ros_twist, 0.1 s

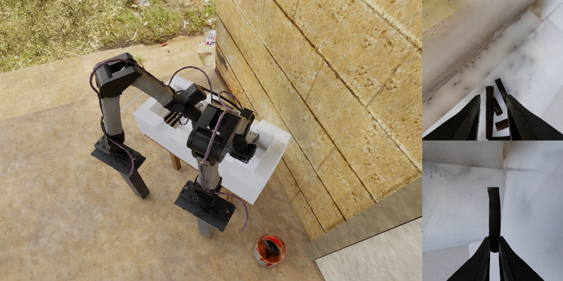R 229 -262 466, 4 -32 -95, -2 -95 32, 9. L 300 -51 474, 30 -53 -79, -77 -63 13, 30. Camera -252 -374 1401, 45 26 -85, 50 -87 0

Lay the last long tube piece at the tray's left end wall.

right_twist: {linear: {x: 0.004, y: 0.000, z: -0.014}, angular: {x: 0.00, y: 0.00, z: 0.00}}
right_gripper: {position: 0.007}
left_twist: {linear: {x: 0.000, y: 0.000, z: 0.000}, angular: {x: 0.00, y: 0.00, z: 0.00}}
left_gripper: {position: 0.030}
